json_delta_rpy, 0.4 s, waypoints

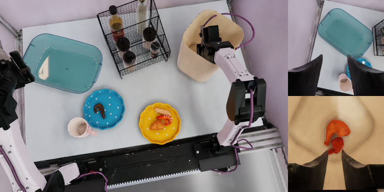R 397 -327 57, 33 -7 -94, -12 -99 4, 29. L 352 371 385, 80 15 -58, 18 -98 0, 54. Camera 25 17 1046, 26 -4 -97, -17 -99 -1

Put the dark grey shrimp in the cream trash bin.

{"right": {"position": {"x": -5.2, "y": 12.3, "z": 164.4}, "rotation": {"roll": 1.4, "pitch": -4.0, "yaw": 0.9}, "grip": 0.34}, "left": {"position": {"x": -0.1, "y": 0.0, "z": 0.0}, "grip": 0.64}}
